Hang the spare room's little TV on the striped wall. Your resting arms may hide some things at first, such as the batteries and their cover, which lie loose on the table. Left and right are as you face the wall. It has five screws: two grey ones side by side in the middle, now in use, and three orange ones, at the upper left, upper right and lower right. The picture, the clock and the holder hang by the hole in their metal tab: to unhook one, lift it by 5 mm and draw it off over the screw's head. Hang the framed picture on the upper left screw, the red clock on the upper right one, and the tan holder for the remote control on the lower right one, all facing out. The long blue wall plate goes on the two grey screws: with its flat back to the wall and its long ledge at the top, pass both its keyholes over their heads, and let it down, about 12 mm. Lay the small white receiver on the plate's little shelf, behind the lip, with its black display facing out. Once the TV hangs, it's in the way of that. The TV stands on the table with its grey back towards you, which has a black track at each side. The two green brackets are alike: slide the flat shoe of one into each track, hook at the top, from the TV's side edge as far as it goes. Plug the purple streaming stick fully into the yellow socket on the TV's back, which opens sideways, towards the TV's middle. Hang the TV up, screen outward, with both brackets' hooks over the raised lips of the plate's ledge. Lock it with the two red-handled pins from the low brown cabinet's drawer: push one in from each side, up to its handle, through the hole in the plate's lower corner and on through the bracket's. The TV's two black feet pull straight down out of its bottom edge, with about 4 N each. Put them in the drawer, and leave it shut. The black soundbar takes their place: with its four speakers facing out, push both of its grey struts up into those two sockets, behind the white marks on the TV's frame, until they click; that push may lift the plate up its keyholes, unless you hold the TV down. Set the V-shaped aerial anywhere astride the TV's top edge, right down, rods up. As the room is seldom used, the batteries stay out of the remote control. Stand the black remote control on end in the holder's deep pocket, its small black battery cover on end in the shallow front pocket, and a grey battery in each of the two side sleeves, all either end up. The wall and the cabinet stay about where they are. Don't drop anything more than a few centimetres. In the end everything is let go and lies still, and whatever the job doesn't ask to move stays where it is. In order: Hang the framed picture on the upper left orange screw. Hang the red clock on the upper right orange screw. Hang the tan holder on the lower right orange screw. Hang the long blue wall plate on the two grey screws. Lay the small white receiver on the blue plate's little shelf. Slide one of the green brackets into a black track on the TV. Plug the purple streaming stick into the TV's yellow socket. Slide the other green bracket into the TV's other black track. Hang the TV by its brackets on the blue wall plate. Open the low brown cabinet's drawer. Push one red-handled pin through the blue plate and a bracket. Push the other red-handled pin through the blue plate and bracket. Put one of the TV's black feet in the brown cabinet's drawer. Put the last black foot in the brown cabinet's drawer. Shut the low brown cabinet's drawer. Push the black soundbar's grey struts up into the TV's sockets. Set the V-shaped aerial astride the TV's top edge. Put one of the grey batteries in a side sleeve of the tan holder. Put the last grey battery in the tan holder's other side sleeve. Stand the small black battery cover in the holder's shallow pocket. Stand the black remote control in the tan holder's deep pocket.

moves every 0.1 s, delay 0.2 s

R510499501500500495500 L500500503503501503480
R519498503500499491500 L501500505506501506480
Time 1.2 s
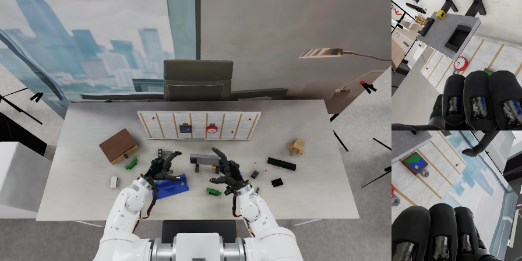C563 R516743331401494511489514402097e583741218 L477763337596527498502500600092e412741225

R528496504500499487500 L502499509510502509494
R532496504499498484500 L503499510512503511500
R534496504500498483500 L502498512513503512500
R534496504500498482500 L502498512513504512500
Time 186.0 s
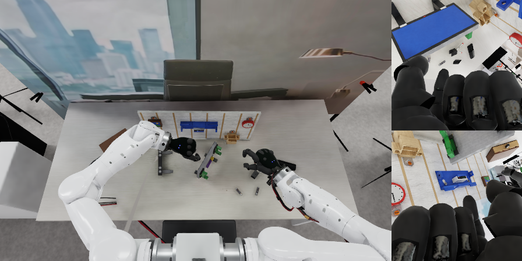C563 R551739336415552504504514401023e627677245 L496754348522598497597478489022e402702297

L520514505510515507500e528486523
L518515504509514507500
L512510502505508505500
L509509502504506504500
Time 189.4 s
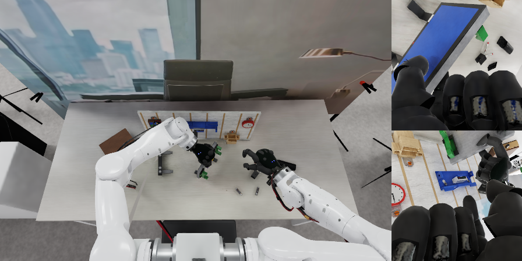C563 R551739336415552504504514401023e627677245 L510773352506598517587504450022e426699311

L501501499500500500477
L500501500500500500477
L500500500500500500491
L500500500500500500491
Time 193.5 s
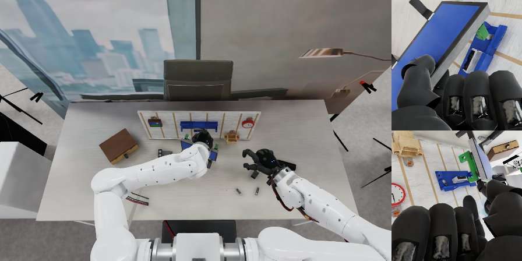C563 R551739336415552504504514401023e627677245 L504751359481598503526502596012e422714304

L502496510501490499491
L502496509501493499491
L500497511501492499491
L501497510500494499491
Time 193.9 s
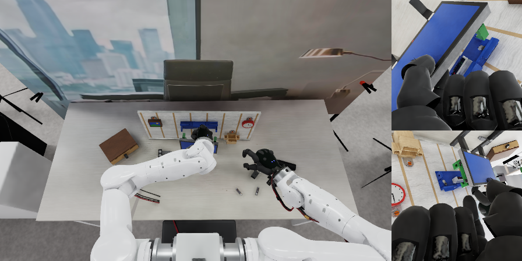C563 R551739336415552504504514401023e627677245 L503751363482598501510501600012e429714306

L501496508500497500491
L500496509501498500491e503490506
L501496509501498499491e502489506
L500496510
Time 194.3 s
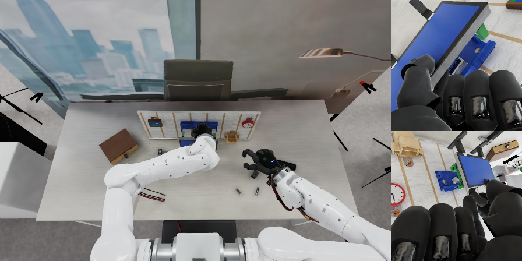C563 R551739336415552504504514401023e627677245 L503751366482598499503502600012e432714307

L500497509501498500491
L500498505
L501497503
L501497502
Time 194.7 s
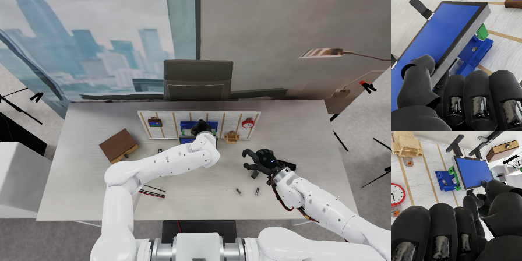C563 R551739336415552504504514401023e627677245 L503751369482598499500501600012e432711308

L501497501
L500498501
L500498501
L501498501
L500498501
hold
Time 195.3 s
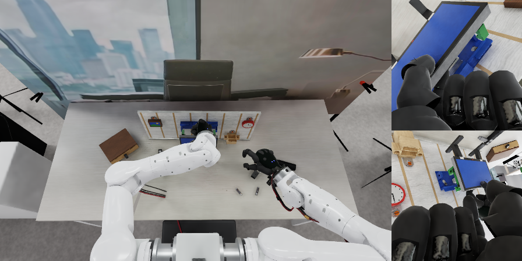C563 R551739336415552504504514401023e627677245 L503750369482598499500501600012e433711309

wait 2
L500500503
L500500505501499501491
L500500508
L501500509
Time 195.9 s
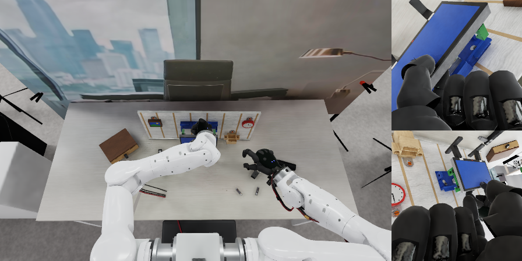C563 R551739336415552504504514401023e627677245 L503750370482598500499500600012e433711309

L501500509
L501500505e501492504
L501500505e500491504
L499499507
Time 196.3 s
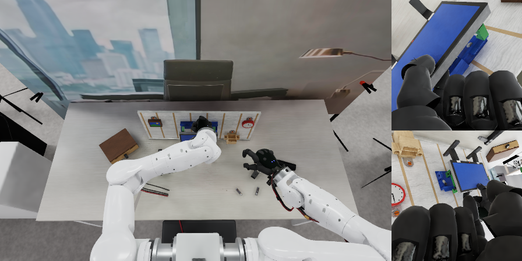C563 R551739336415552504504514401023e627677245 L504750373482598500499500600012e434710310

L498500508
L500501507
L500500504
hold
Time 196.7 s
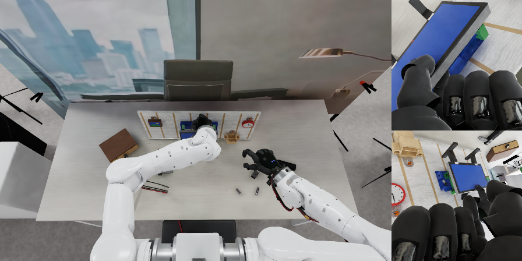C563 R551739336415552504504514401023e627677245 L503750376481598500499500600012e435708310

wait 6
L500500501
L500501502
L500500505
L501500507
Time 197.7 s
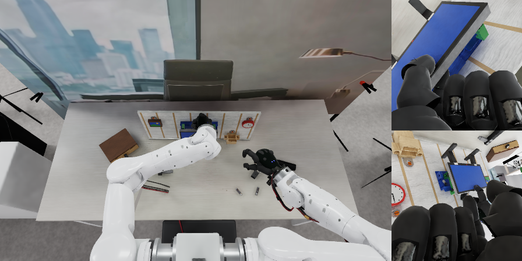C563 R551739336415552504504514401023e627677245 L503750377481598500499500600012e435708311

L501500506
L500500505
L500500506
L500500505e501493503
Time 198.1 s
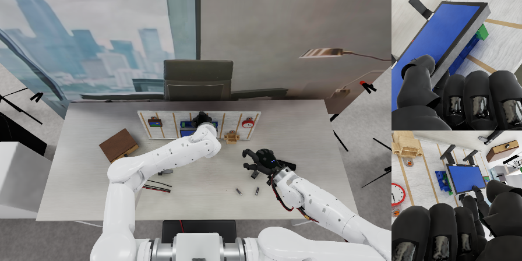C563 R551739336415552504504514401023e627677245 L504750379481598500499500600012e436707311

L501500506e501492503
L499499508
L499500505
hold
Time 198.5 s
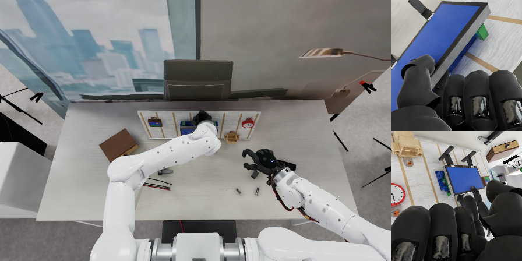C563 R551739336415552504504514401023e627677245 L504750381482598500499500600012e436706312

hold
L500500500
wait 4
L500502500
L500504500
L500506500
L499507500
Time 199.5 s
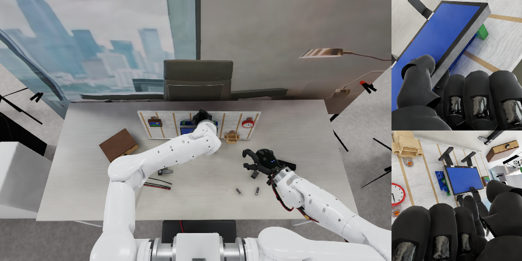C563 R551739336415552504504514401023e627677245 L504750382481598500499500600012e437706312

L499507499
L499507499
L499506499
L499504499
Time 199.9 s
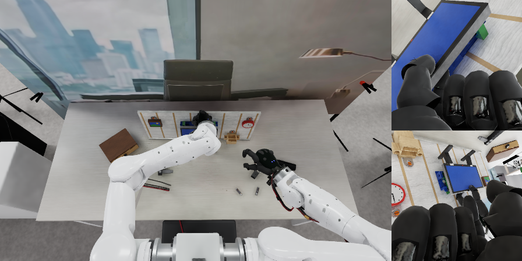C563 R551739336415552504504514401023e627677245 L504752382481598501499499600012e437706311

L499503499
L499503499
L499503499
L500500500
hold
L500500499
L499499498
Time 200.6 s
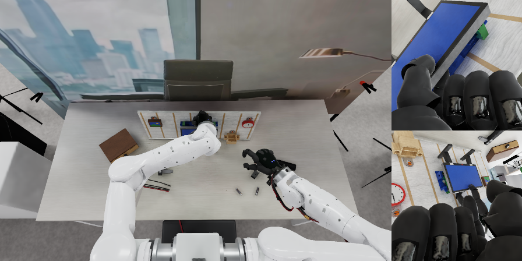C563 R551739336415552504504514401023e627677245 L504753382481598500499499600012e437707311

hold
hold
hold
hold
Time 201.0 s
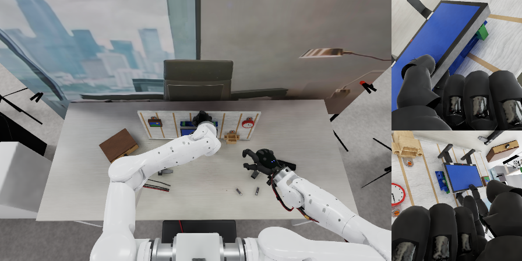C563 R551739336415552504504514401023e627677245 L504753382481598500499500600012e437707311

hold
hold
L500500500501500500517
L500500500501500500517
L500500500500500500510
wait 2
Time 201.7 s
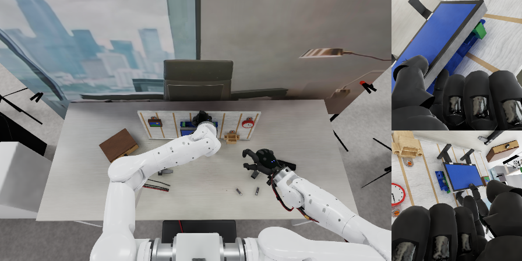C563 R551739336415552504504514401023e627677245 L504752381481598501499499600023e436706311

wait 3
L500494499
L499487498
L499478498
L499474499
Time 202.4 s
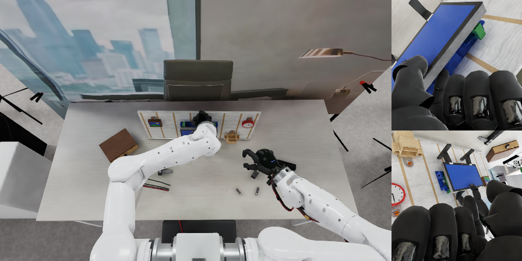C563 R551739336415552504504514401023e627677245 L504750381481598500499500600023e436705312

L500482500
L500493500
hold
hold
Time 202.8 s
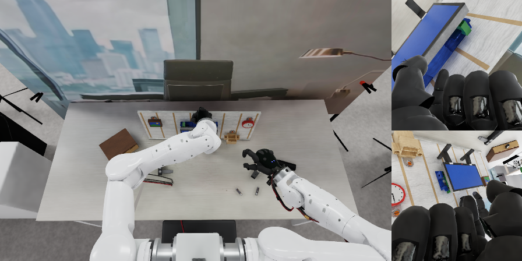C563 R551739336415552504504514401023e627677245 L503744381481598501499499600023e434703312

hold
L489499497502502502505
L478498495505505504505
L469499493507506506500
L465500491507507506500
L470501491506507506500
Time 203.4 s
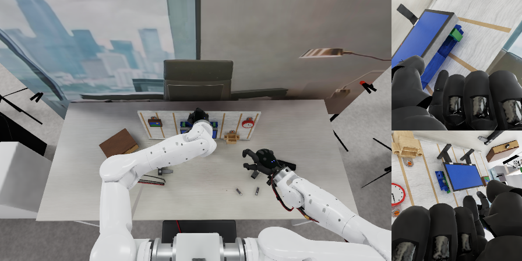C563 R551739336415552504504514401023e627677245 L496742379477597508505492600027e427703310

L468503491505506505500
L466504491505507505500
L463504491506508505500
L464507491505508504500
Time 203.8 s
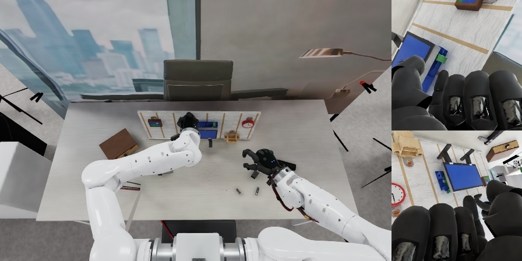C563 R551739336415552504504514401023e627677245 L485742377472594518514485598027e414702305

L463510491503508503500
L462511491503508503500
L462512492502507501500
L463516491500508500500
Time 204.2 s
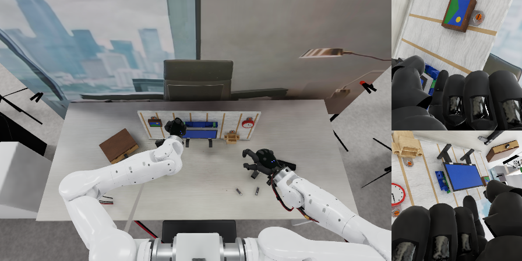C563 R551739336415552504504514401023e627677245 L469744374470590531529478593027e397700293

L471513494500506501500
L475514495499504500500
L478514495498505498500
L471519494497506499500
